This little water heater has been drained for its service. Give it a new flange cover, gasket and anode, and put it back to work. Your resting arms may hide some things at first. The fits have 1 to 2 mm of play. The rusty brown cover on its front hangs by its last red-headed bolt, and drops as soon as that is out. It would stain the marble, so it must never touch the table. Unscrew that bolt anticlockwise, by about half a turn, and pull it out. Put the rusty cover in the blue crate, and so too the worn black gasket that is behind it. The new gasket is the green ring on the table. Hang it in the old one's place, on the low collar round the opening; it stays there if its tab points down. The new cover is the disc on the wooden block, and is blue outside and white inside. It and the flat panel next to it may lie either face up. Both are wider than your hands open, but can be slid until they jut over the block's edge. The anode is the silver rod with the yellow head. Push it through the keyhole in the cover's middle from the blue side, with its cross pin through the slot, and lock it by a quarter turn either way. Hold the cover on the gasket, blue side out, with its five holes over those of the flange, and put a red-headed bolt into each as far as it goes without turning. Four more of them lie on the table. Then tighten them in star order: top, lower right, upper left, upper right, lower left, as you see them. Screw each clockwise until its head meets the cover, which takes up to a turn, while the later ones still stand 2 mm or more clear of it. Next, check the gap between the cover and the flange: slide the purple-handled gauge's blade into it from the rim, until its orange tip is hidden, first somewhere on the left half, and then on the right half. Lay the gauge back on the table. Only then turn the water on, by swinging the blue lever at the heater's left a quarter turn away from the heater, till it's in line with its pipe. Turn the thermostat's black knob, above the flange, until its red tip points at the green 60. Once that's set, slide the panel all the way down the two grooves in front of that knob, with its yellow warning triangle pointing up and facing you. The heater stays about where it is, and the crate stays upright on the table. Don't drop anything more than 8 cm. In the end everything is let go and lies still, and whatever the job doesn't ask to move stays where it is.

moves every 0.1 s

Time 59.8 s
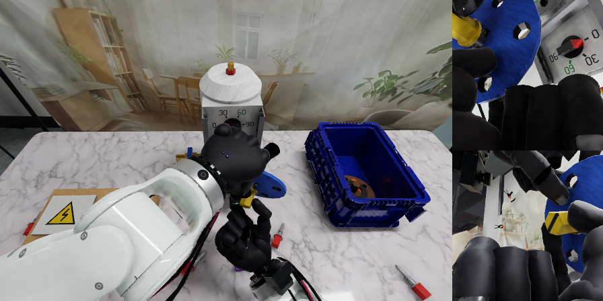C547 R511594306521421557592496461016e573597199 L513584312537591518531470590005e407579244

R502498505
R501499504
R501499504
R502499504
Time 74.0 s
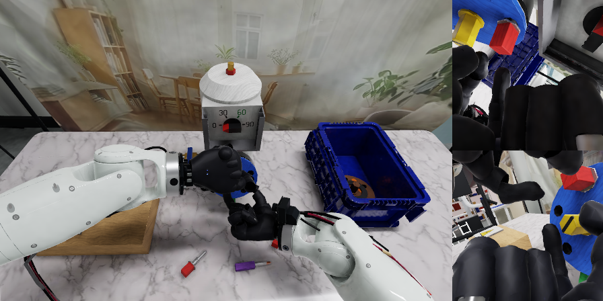C547 R507617326466469589588457519031e584592221 L503606325525586545591464519027e399565250

R504494486518488483500 L470511453511512490500
R503495489522487481500 L466519452513517493500
R503497490523489480500e522485508 L464528458513519499500
R504498490524491480500e522484505 L465532462514521503500
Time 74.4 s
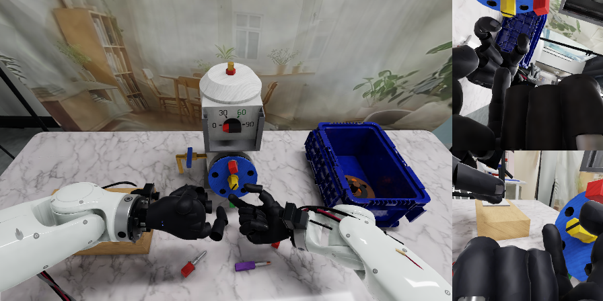C547 R509615323445458572571432515031e591588223 L493611308543574552589456490027e390564240

R503501488525492480500 L468537467513522507500
R503501489526493481500 L471541470512521511500
R504502490526495481500 L477544475511521515500
R505503491526496482500 L481547478510521518500
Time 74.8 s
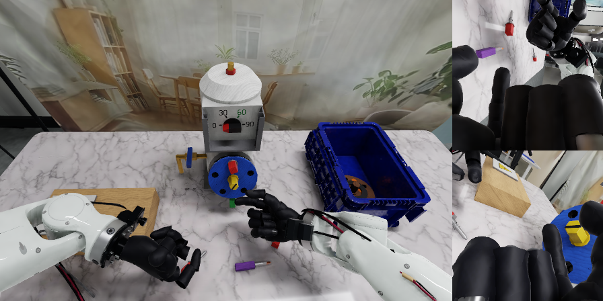C547 R512616319424454545544412485031e599582222 L480631293548572550584479450027e390563241

R505505490527496483500 L490549485506517520500
R505507490527497483500 L496550491504513522500
R505508491526497483500 L500531496502507512500
R506508492527497483500 L501512500
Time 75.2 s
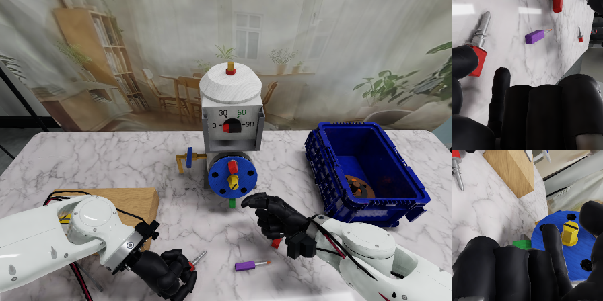C547 R515617316411461523523417449031e603579221 L478647290538580547577500437027e395565246

R508509493527497483500 L498504501
R508510493527497483500
R509511494527497483500e500501493
R509512494527497483500e499503494
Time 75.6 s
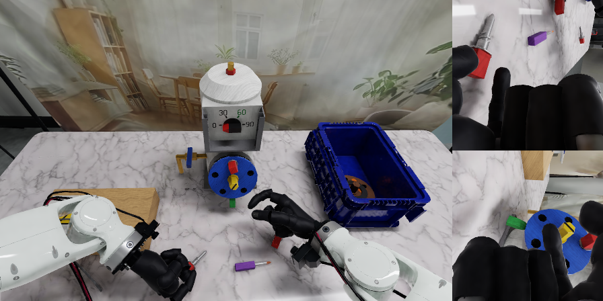C547 R518620314402480505508443418031e604578219 L477647290538580547578500437027e395565246

R509511496527497483500
R509511496526496483500
R509511497526495482500
R510510498526494482500
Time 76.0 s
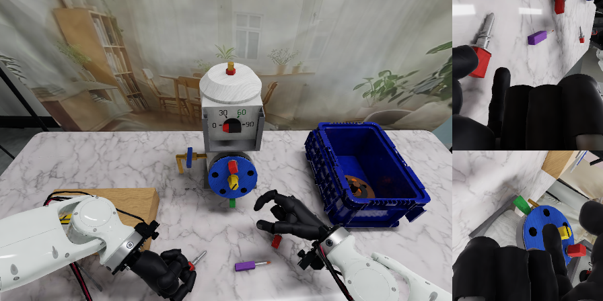C547 R522624312400507494504479402031e604578219 L477647290538580547578500437027e395565246

R510509498526493482500
R510510498526493481500
R509510497525493480500
R509510497524492479500
